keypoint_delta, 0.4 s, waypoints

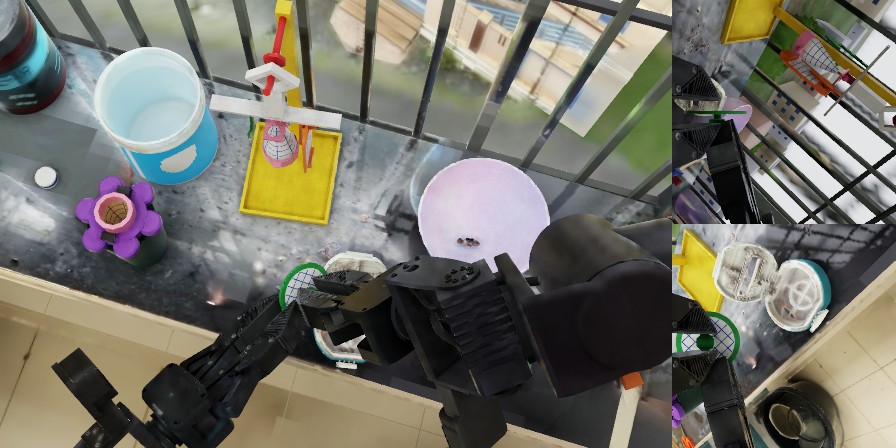R -19 753 152, -53 80 28, -76 -29 -58, 15. L -53 770 137, 68 12 72, 61 -64 -47, 21. Camera 891, 0 96 29, 100 0 0

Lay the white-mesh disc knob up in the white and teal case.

R500500500488496491512504509 L479498481503496497497502502
